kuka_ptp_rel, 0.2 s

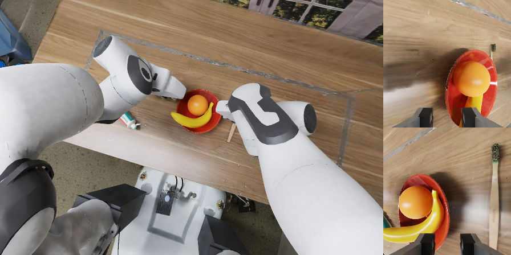R joints 10 19 4 -133 60 145 5, 487 -83 108, 0 53 -85, 1 -85 -53, 24. L joints -12 19 5 -134 -59 140 89, 490 143 106, 0 -53 -85, 0 -85 53, 28. Camera 291 -10 865, 16 5 -99, 34 -94 0

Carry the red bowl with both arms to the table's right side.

R: PTP_REL {A1 0.26, A2 2.77, A3 1.10, A4 1.47, A5 1.75, A6 1.55, A7 -1.17}
R: GRIP(24.6)
L: PTP_REL {A1 -0.30, A2 2.58, A3 -1.16, A4 1.23, A5 -2.27, A6 1.32, A7 1.30}
L: GRIP(28.7)
